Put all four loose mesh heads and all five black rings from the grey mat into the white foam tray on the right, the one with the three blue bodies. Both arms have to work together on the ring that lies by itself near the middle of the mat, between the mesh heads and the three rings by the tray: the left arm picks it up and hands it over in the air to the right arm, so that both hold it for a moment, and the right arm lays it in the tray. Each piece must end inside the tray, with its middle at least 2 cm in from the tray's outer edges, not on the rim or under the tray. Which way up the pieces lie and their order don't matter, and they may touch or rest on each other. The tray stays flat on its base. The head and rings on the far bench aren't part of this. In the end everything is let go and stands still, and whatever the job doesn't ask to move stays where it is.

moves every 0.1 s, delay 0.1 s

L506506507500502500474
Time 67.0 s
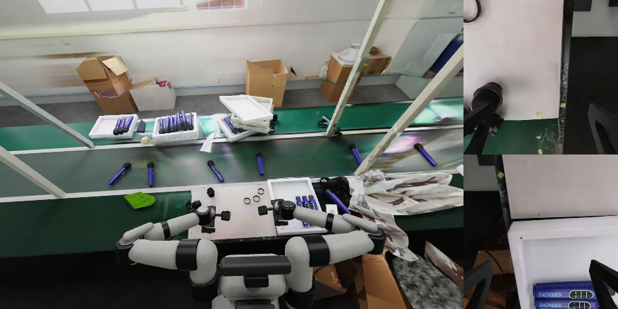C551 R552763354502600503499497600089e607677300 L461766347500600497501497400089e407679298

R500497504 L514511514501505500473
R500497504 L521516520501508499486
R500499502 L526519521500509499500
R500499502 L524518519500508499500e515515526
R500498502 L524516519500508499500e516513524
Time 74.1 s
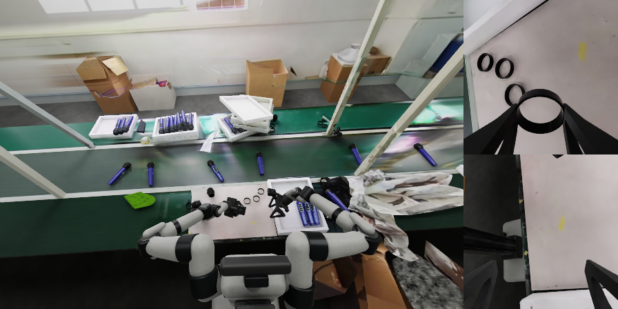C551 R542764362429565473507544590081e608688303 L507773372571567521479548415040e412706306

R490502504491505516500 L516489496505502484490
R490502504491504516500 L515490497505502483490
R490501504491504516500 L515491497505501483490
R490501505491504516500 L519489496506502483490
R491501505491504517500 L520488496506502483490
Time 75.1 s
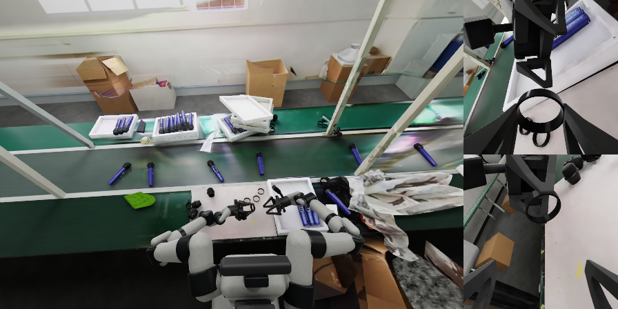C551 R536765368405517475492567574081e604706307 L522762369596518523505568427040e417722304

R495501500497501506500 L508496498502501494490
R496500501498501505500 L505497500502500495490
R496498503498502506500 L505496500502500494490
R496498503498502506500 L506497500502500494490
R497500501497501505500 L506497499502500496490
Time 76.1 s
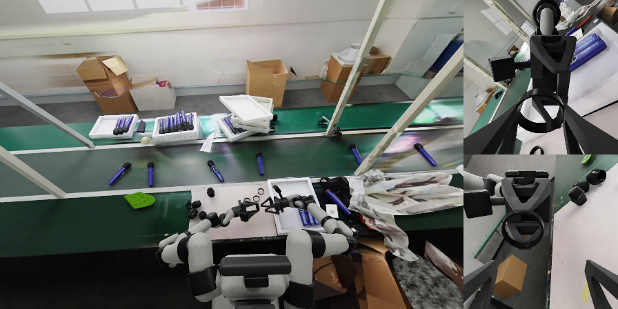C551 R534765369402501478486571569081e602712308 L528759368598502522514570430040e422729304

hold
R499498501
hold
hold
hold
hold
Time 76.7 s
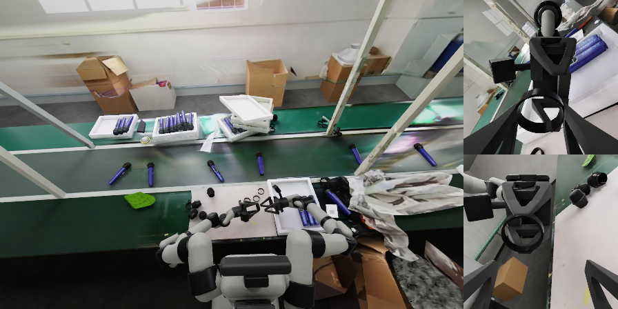C551 R533765369402500478485571569081e602712308 L528759368598501522515570430040e423730304

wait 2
R491494498
R482487495
R481486494
R487491494
R493493497
R494494497
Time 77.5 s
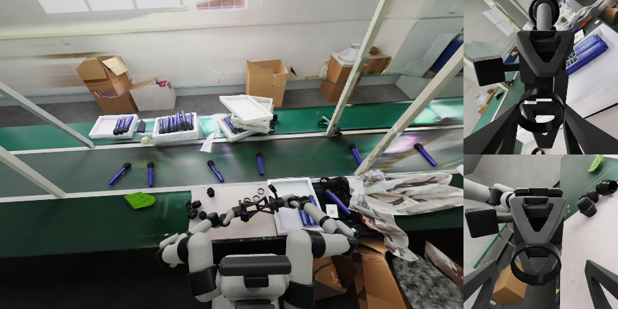C551 R525759367402498478483571569081e603711307 L528759368598501522515570430040e423730304

R498498498
hold
R502502500
R501501500
R501501500
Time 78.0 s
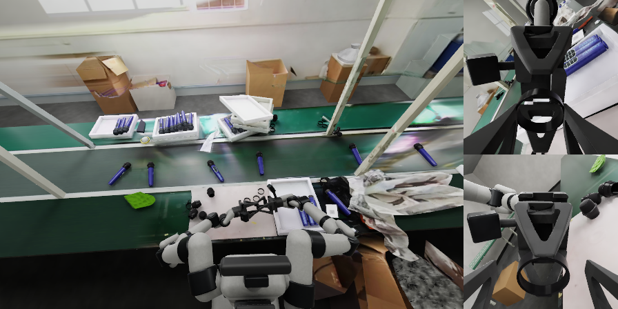C551 R524758367402498478483571569081e603710307 L528759368598501522515570430040e423730304

hold
hold
hold
R500500499500500500460
R500500500500500500460
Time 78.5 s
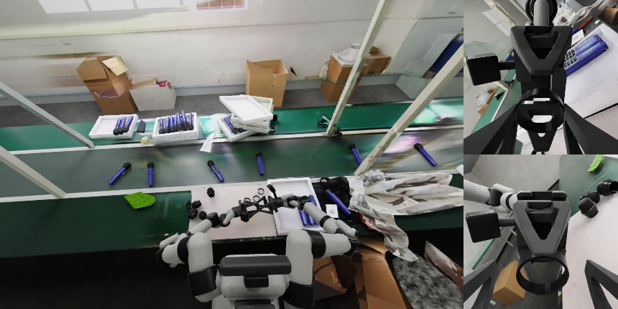C551 R524758366402499478484571569067e603710307 L528759368598501522515570430040e423730304

R500500500500500500465
R500500500500500500485
R500500500500500500490
R500500500500500500490
R500500500500499500490
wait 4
L500500500500500500534
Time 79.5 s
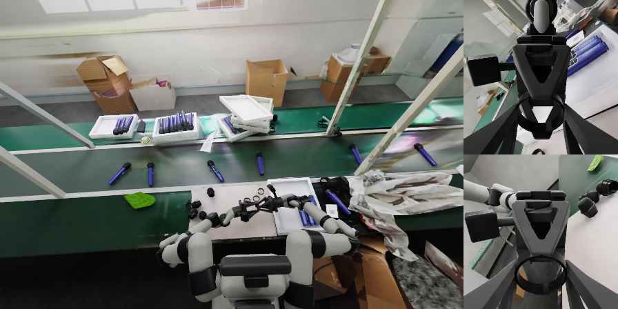C551 R525758367402500478485571569042e603710307 L528758368598501522515570431040e423730304

L499500500500500500534
R501500500 L499500500500500500524
L499501500500500500505
R507502503501500498490 L489501499
R515503506502499497490 L480501497
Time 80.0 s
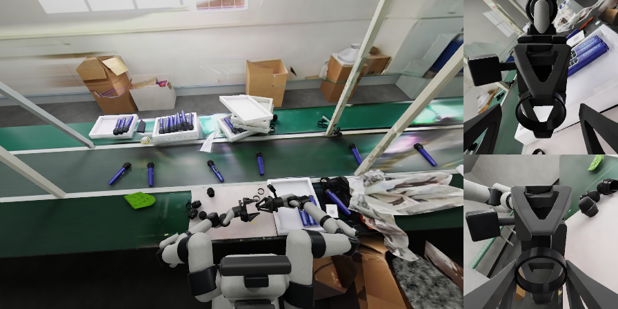C551 R525759366403500478485571569042e603709307 L527758368598500521515571431072e421728304

R519506512505498491490 L470505502501502508500
R519508517508497485490 L466508508503504516500
R515506519509496485490 L468505513504505519500
R514506518508496486490 L471503515504504518500
R513507517507496486490 L473506515504504518500
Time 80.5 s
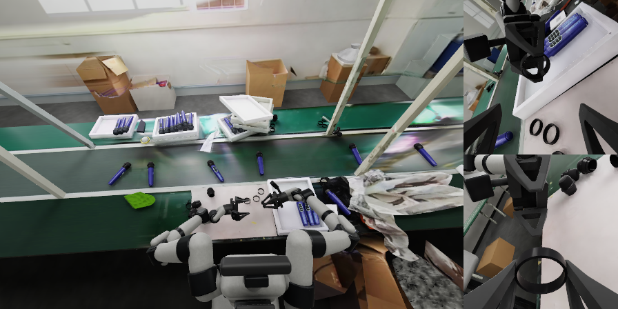C551 R535764373407525474496565576042e602706311 L513762371596522516495574433072e416719304

R512507517507496486490 L473508516504504519500
R512507517508496486490 L472509518504504519500
R512508517508496486490 L472508518504504519500
R512508518508496486490 L473508518504505519500
R512508518507496485490 L473508518504505519500
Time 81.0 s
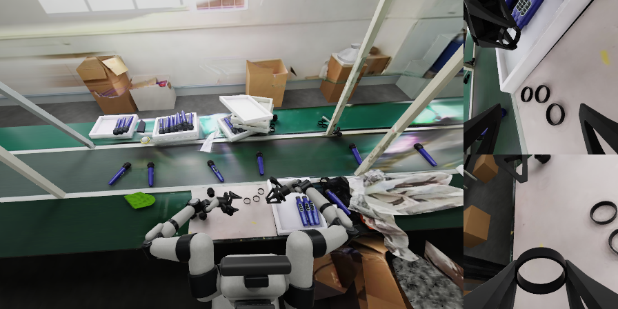C551 R543768382419552473506553584042e599702316 L500767378585551511466571439072e414709308

R511509517507496485490 L473508520505504519500
R511509517508496486490 L476507517504505518500
R512510517508496486490 L478506518504505518500
R512510518508496486490 L478505519504505518500
R511509519508496486490 L479505519504505518500
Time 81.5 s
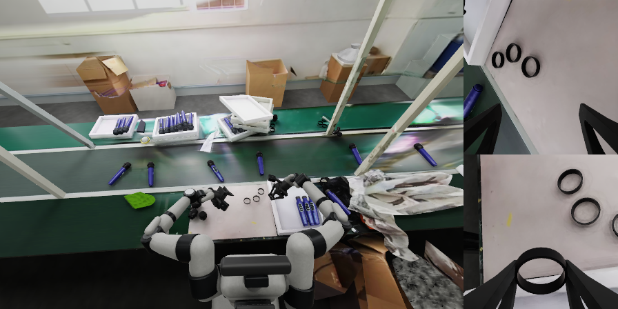C551 R550774390438575475512540591042e595700320 L485772387564576509439558446072e415704312

R511509519508496486490 L479505519504505518500
R511509519508496485490 L479505518504506518500
R511510518508496485490e488493510 L479505519504506518500
R510509519508495486490 L479506519504505518500
R511508520509495486490 L480506519504505517500
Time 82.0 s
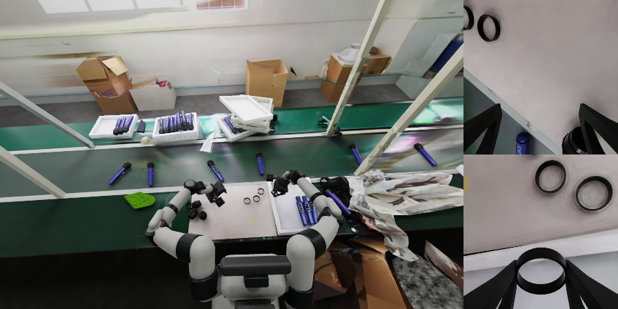C551 R558780398463591481514525596042e590698325 L473777396537592510419537454072e419701318

R510508520509496486490 L480506519504505517500
R510508518508496486490 L480505519504505517500
R505506511504497492490 L490501512502504511500
R504505510504498494490 L492500510502503509500
R507505511505498492490 L489502511502503510500
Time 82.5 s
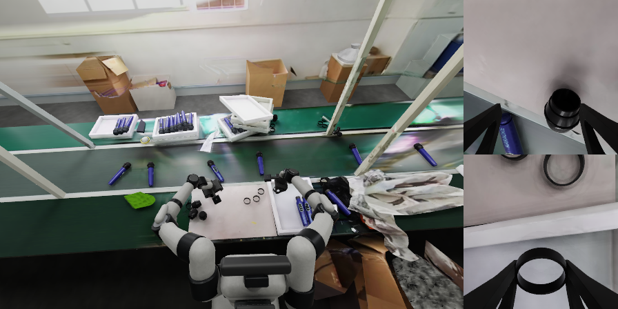C551 R563783406482598490512512599042e585697328 L464780403514598513409518462072e424701323

R506505511505497492490 L488503511502503510500
R502504508503498495490 L493501508501502507500
R502503507503498496490 L496500507501502506500
R502503506503498496490 L495500507501502506500
R501503505503499496490 L495499506501502505500
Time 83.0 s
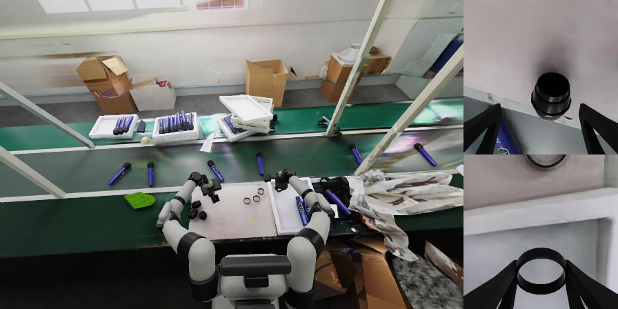C551 R565785410493600495509505599042e583698330 L459782407501599514407507465072e427701325

R501502505502499497490 L496499505501502504500
R501502505502499497490 L497498505501501503500
R501501504502499498490 L497499504501501503500
R500502504502499498490 L497499504501501504500
R501502504502499497490 L496499504501501504500
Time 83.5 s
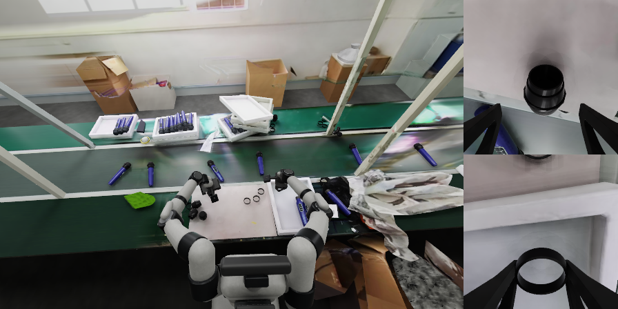C551 R566786411498600498508502600042e581698331 L457783408496599516406502466072e429701327

R500502503 L498499503
R499500502 L500499502
hold
L500498501
hold
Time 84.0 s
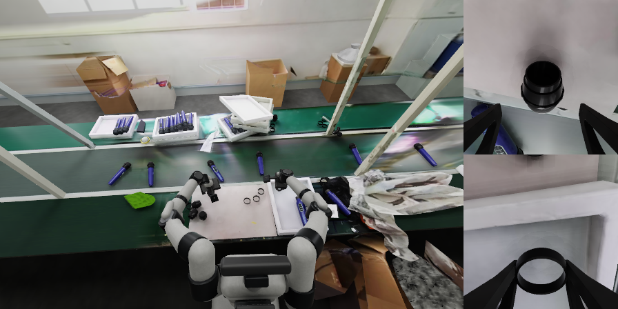C551 R567786412499600499508501600042e581698331 L456783409495598516406500467072e429701327

hold
hold
hold
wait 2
R500506501 L500510501
R499511501 L499518502
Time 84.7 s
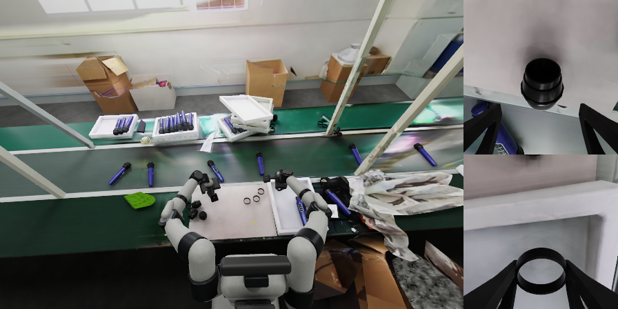C551 R567786412500600499508501600042e580699331 L455783410492598517406498467072e430701327

R498512500 L501519502
R495509499 L503513499
R496507500 L503510499
R498506502 L502509501
R498507501 L501511500
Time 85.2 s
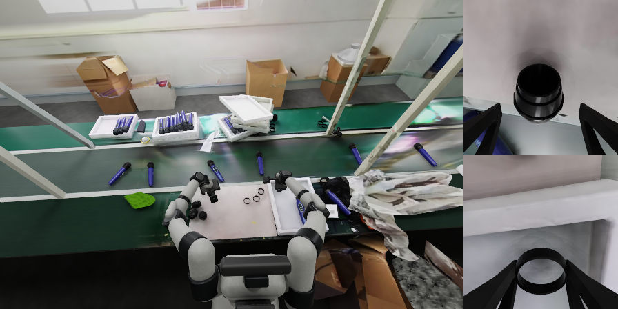C551 R567790413501600499508500600042e579701332 L454789411492598517406498467072e433704329

R497506500 L502511499
R496505500 L503509500
R497504501 L503507500
R498504501 L503507500
R498505500 L502507499
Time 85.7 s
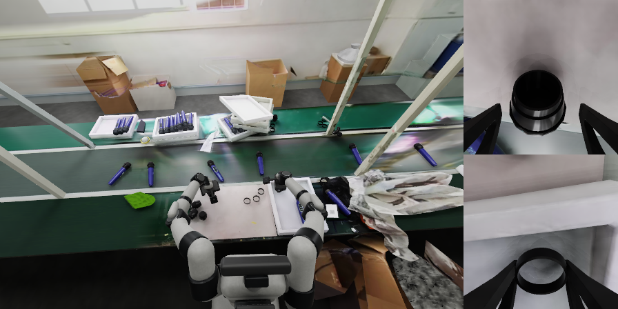C551 R567792413501600499508501600042e578702332 L454792411492598517406498467072e435706330

R497505500 L502507499
R497503500 L502505499
R497501500 L502503499
R498501500 L502502499
R498501500 L502502499
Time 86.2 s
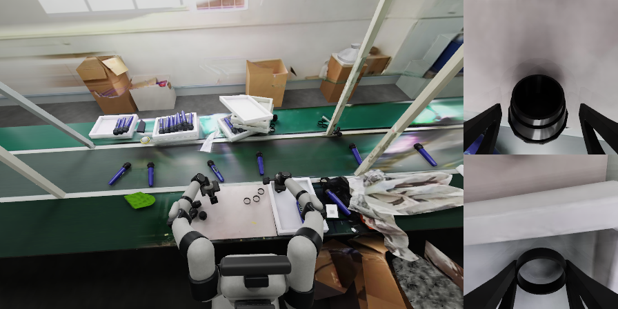C551 R567793413501600499508501600042e577702332 L455794411493598517406499467072e436706330

R497501500 L501502499
R498501500
hold
hold
hold
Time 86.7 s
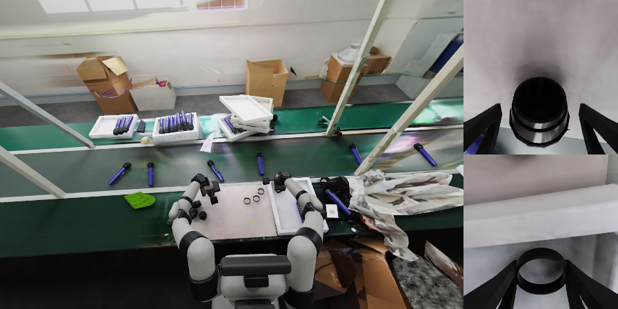C551 R566793413500600499508501600042e577703332 L455794411493598517406499467072e436707330

hold
R500500500500500500514 L500500500499500500465
R500500500500500500514 L500500500499500500465
R500500500500500500510 L500499500500500500479
L500499500500500500488
L499499501500500500488
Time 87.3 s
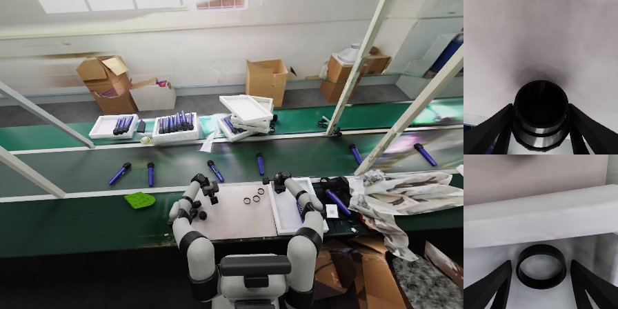C551 R566793413500600499508501600054e578702332 L455794411494599516406499467050e436706330

L500499501500500500488
hold
R501490500 L502490498
R503479499 L503480496
R515470497 L515470498502500500490
R532466496500503500500 L523466500503498499490
R543468493500504499500 L535467499502499497490
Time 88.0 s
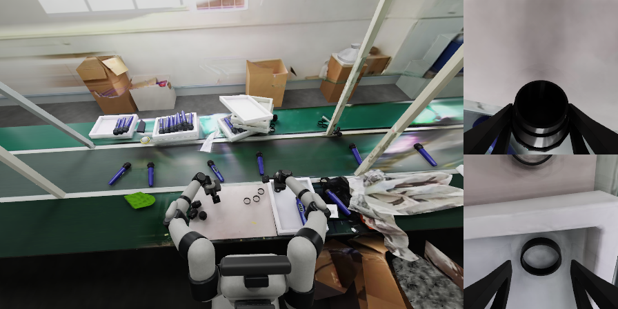C551 R568784413499600501507499600054e582698330 L462785409496599517406502466050e432703328

R544471489499504499500 L537469498502499497490
R541471489499503500500 L538470498502499498490
R540470491 L537471498502499498490
R537473491499503500500 L534475499502498497490
R533478491499504500500 L532479499502499497490
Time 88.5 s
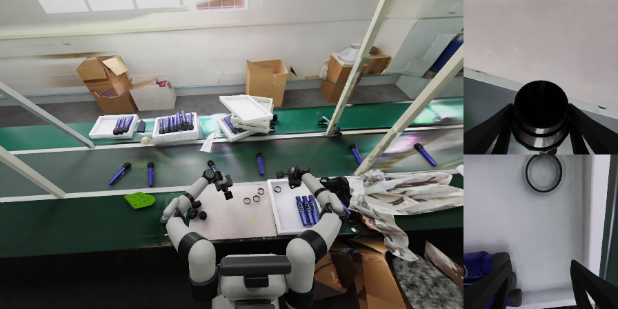C551 R588771409500600500511500599054e591689324 L482771408502598520407509465050e432699329

R531486493499503500500 L534488497502499497490
R534493492499503500500 L539494496502499496490
R535497491499503500500 L538497494501500496490
R536500490499504500500 L537499495501499496490
R534505490498504500500 L538503494501499496490
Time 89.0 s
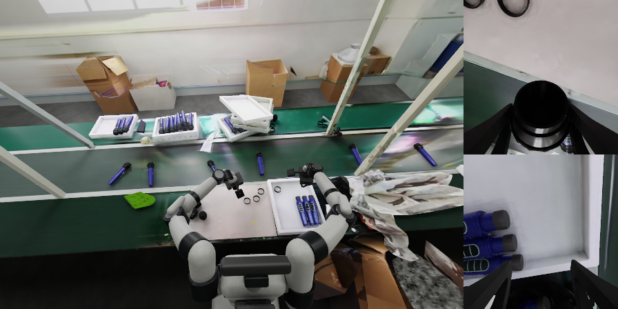C551 R602766408500600502514498599054e595686321 L498767408507597524409516463050e435700330

R530508490498503500500 L537504493501500496490
R528507490 L538503493502500496490
R526507492499502500500 L537503495502499496490
R528507492499503500500 L539504494502499496490
R526508492499503500500 L540505495502499495490
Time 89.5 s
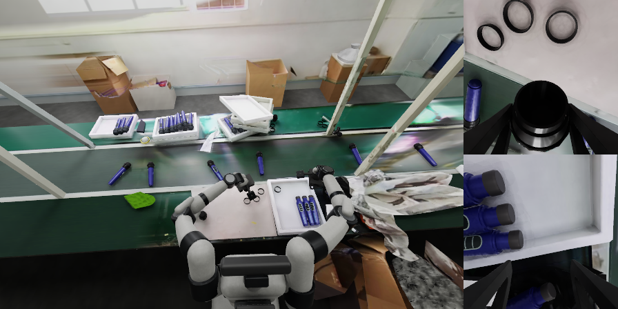C551 R618770404500600501519499598054e596689321 L518769405513595527411524461050e443706333

R520508493 L539505495502499495490
R514508495499502500500 L538506495502499495490
R511507496 L537507496501499496490
R510506496 L537508496501499496490
R507504496 L538507496502499495490
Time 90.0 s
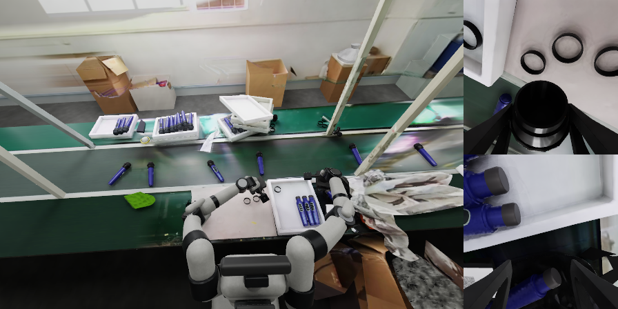C551 R624772403500600501521499598054e595691321 L534772404519593530413530461050e452710334

R504503497 L538507495502499495490
R501501498 L537508495502499496490
R499501498 L537508496502499496490
L539508496501499495490
L538509496501499495490
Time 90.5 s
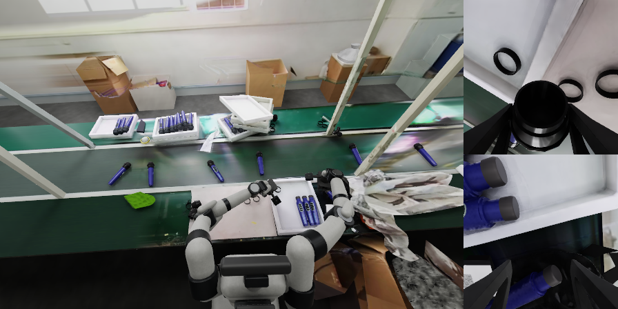C551 R626773403500600501521499598054e595691322 L551776402525591534416538460050e465715335

L538510496502499495490
L539511496502499495490
L536510496502499496490
L522504497
L518504498501499497490
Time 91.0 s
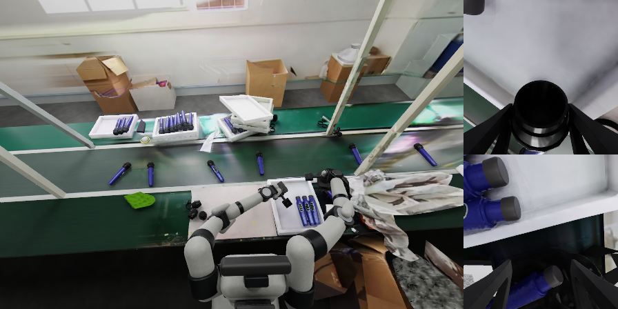C551 R625773403500600501521499598054e595691322 L567781401530588537420544461050e478717333

L517508502501499497490
L517511500
L516505500500499498490
L514503500
L510504502
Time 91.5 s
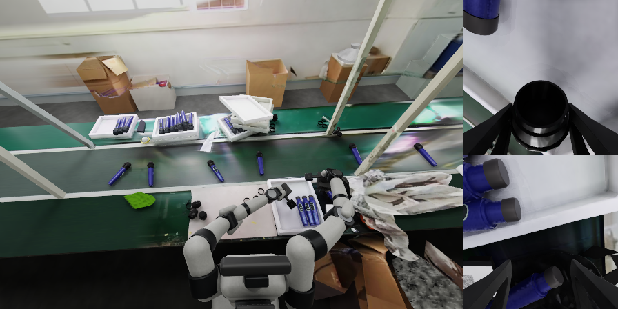C551 R625773403500600501521500598054e595691322 L573785402532586539422547460050e486717332

L505506503
L504505501500500499490
L505503500
L505503501
L504504501
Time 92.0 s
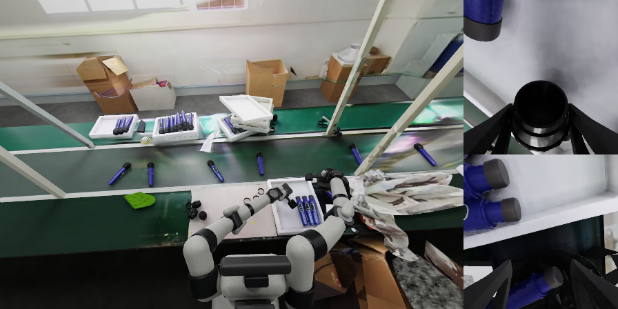C551 R625773403500600501521500598054e595691322 L574788404532586539422548459050e491715332

L505503500
L505501499
L504499499
L503499499
hold
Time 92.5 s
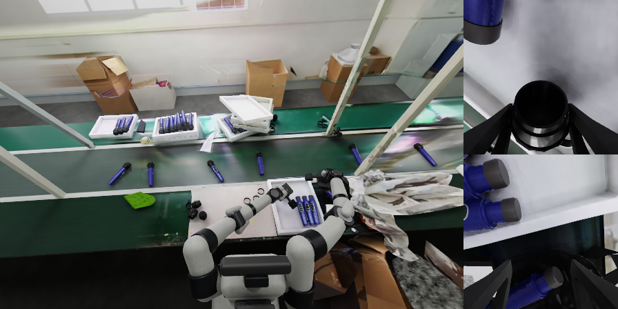C551 R625773403500600501521500598054e595691322 L575788404532586539422548460050e494714331

Le498504499
Le498504499
hold
hold
hold
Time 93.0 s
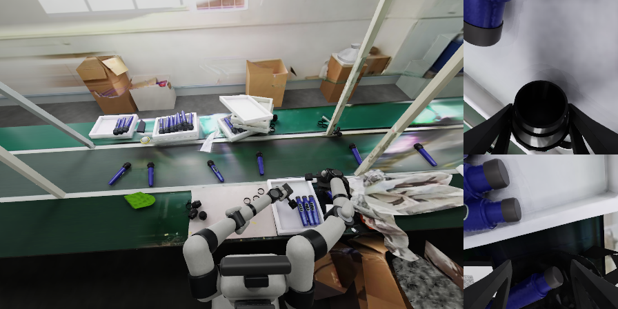C551 R625773403500600501521500598054e595691322 L575789404533586539422548460050e494715331

R500499500500500500509 L499500500500500500514
R501499500500500500509 L500499500500500499512
R501499500500500500506 L500500500500500500509
L496503500
R497500500 L495494495
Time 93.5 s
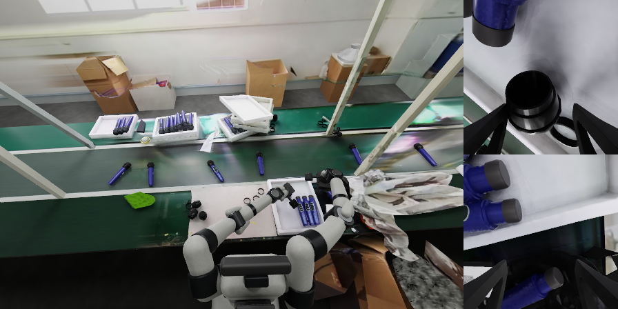C551 R625773402499600500520500598063e595691322 L577787404534586539422549460060e491716331

R492501500500499500500 L491486493
R487501500500498500500 L486477492
R487499501501498500500 L481472494500497500500
R486498502502498499500 L474479494499495501500
R485497502501497499500 L468487495498494502500
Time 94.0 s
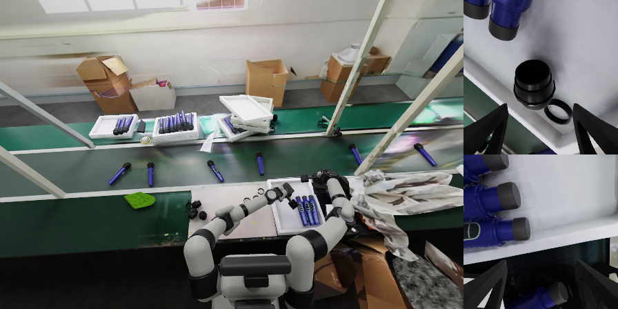C551 R617775401499600499517502599063e596691320 L571777398534586538424549457060e478720332

R480498501501496500500 L462495495496493502500
R477498502501497500500 L460498495496492502500
R477499502502497500500 L461499494496492502500
R477498502502496500500 L462499493496492502500
R477499501501496499500 L462499494496492501500
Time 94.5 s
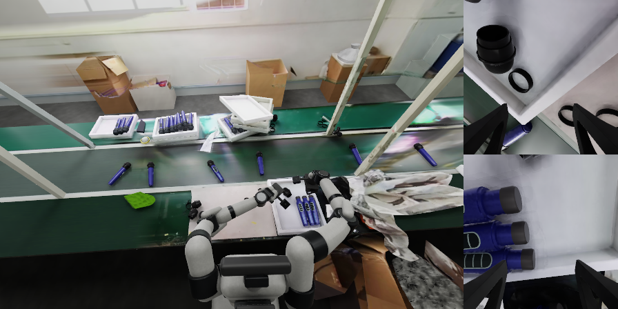C551 R605776401499600498509502600063e597689319 L553775395526590536429543444060e462722331

R478499502501497499500 L463500493496492501500
R476499503502496500500 L462501493495492502500
R474499503502496500500 L463502492495492502500
R474500502501496500500 L463501493496492501500
R474500503501496500500 L463501492496492501500
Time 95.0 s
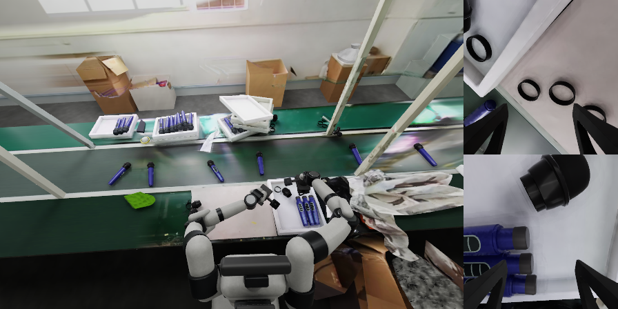C551 R593776400500600498503502600063e597688318 L535775391520593532437537432060e448721328

R472501503501495501500 L462503491495491501500
R469501504502495501500 L463503492495491501500
R471501503502495500500 L463502493495492501500
R471501503501495500500 L463502492495492501500
R471501504501495500500 L463502492495491501500
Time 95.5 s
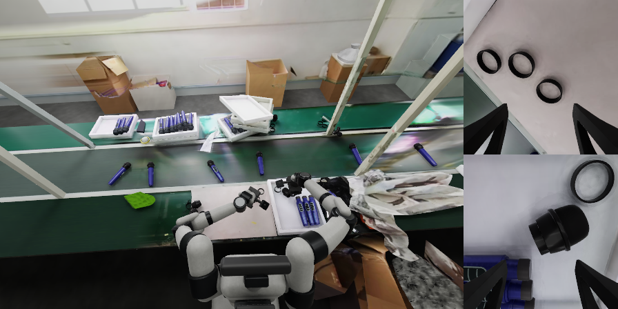C551 R580778400499600498495502600063e595688320 L517776387514595527446530421060e436719323

R471501504501495500500 L463503492495491501500e477488491
R471501503501495500500 L462503492495492501500e477487490
R472501503502495500500 L462500495497492502500
R472502503502495499500 L464499494497492501500
R471502503502495499500 L464500493496492501500
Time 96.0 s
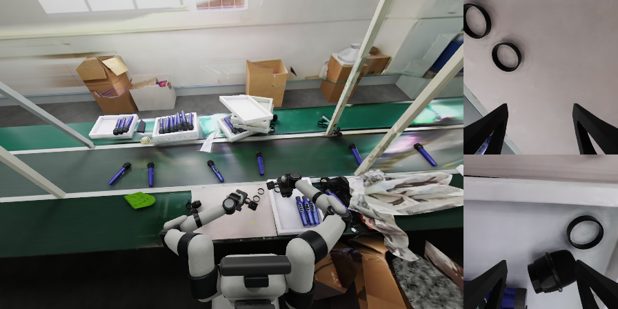C551 R566780399499600498487502599063e592690323 L497777382508598520459522412060e424715316

R470502504501495500500 L463503492495491501500
R470502504501495500500 L463504491495491501500
R472503503501495500500 L464502491496492501500
R475503502501495500500 L467502492496492501500
R474503502501495500500 L466502492496492501500
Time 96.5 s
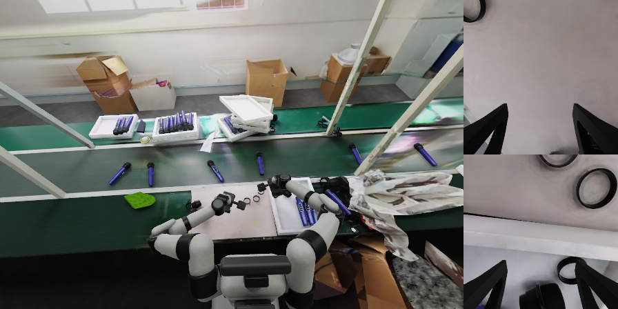C551 R554781400499600499480501598063e588692326 L481778378505599514470514406060e416710310

R472505501501495500500 L465503492496492501500
R472505501501495500500 L466503493496492501500
R473506502501495500500 L466503493496492501500
R473507501501495500500 L466502492496492501500
R475508500500496500500 L468502493497492501500
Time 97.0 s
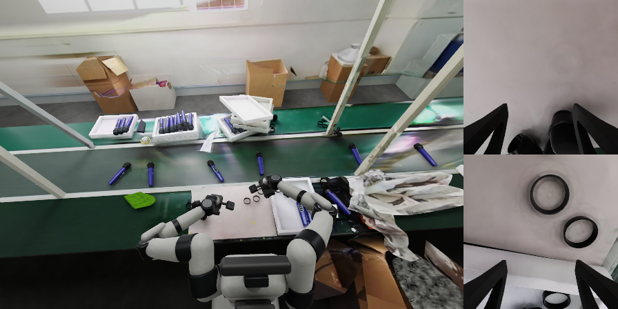C551 R541783400499600500472500596063e583694329 L464780374502600506483506402060e410705304

R480509500500497499500 L472502494497493501500e491483492
R485509501501497499500 L479501494498495500500e494485494
R487508500 L480499498499496501500
R490507501500498500500 L482499500499496501500
R494504502 L491499500
